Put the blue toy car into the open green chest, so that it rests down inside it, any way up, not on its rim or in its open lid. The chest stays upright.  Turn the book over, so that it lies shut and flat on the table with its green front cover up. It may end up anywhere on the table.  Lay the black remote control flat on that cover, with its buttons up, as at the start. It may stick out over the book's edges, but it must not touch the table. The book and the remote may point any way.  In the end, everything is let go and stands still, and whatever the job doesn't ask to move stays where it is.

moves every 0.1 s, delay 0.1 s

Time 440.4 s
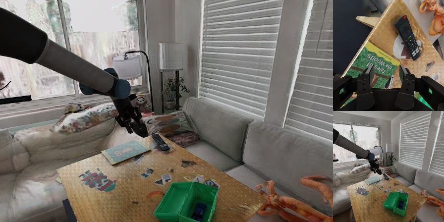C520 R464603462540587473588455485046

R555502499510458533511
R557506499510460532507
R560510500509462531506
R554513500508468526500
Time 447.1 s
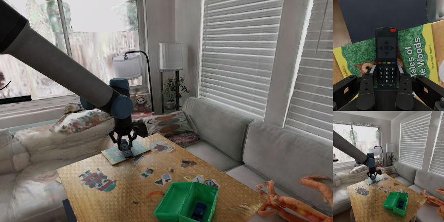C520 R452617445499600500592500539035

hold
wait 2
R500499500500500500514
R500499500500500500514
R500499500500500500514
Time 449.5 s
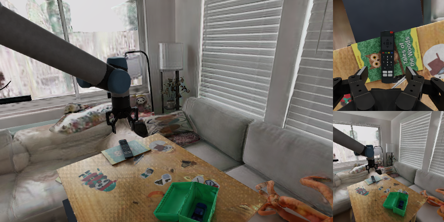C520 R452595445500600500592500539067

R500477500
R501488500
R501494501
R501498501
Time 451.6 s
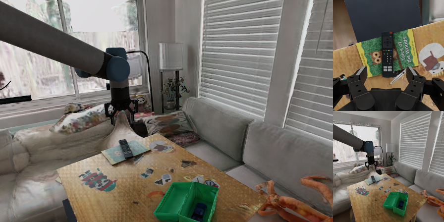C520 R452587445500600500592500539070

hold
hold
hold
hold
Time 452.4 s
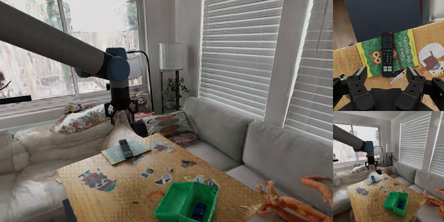C520 R452587445500600500592500539070

done
